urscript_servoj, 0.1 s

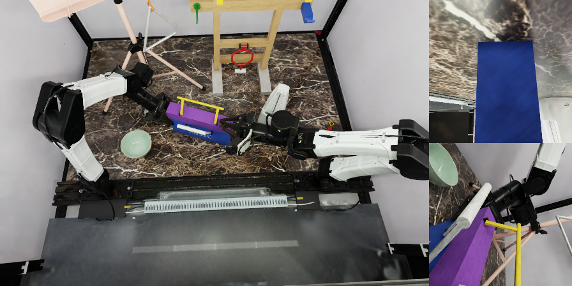R joints 70 67 29 31 -1 -70, 145 -39 224, 36 93 -13, 39 -2 92, 19. L joints -25 105 68 -48 47 -97, 253 144 82, -26 -69 -67, 94 -35 0, 41. Camera -189 -3 878, 38 -1 -92, -4 -100 -1
servoj([1.2199, 1.1648, 0.5010, 0.5441, -0.0238, -1.2140]) # right
rq_move(204) # right
servoj([-0.4290, 1.8373, 1.1904, -0.8333, 0.8166, -1.6877]) # left
rq_move(145) # left

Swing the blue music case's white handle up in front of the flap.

servoj([1.2966, 1.1866, 0.7003, 0.2197, 0.1124, -0.9629]) # right
rq_move(187) # right
rq_move(255) # left
